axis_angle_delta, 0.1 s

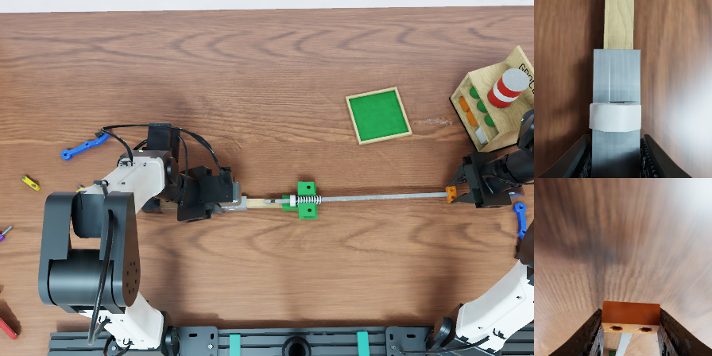R 288 -310 47, -3 43 -90, -99 -13 -3, 32. L 279 163 16, 1 -50 -87, -100 -2 0, 24. Camera 22 31 905, 33 3 -94, 0 -100 -4

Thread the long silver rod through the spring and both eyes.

right position: -0.3 1.3 0.0; rotation: 0.81 -0.11 -0.58 0.6; gripper: 0.0
left position: 0.0 0.0 0.0; rotation: 0.56 0.15 -0.81 0.1; gripper: 0.0
